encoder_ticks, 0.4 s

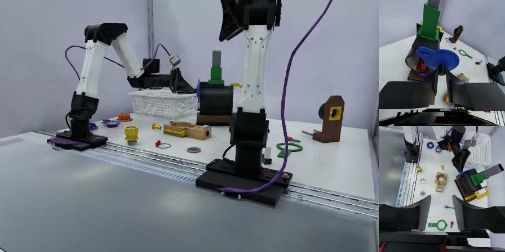R joints 11 97 123 -96 -60 -75, 273 -116 367, 0 88 -48, 99 6 12, 60. L joints -9 109 49 59 56 -19, 415 96 164, 44 -90 0, -84 -42 34, 20. Camera -598 -497 284, 83 50 -23, 51 -86 0
2175,3150,3442,957,1370,1195,60,1946,3283,2610,2715,2680,1827,20

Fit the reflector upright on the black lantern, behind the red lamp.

2175,3150,3442,957,1370,1195,60,1940,3307,2580,2767,2661,2099,0
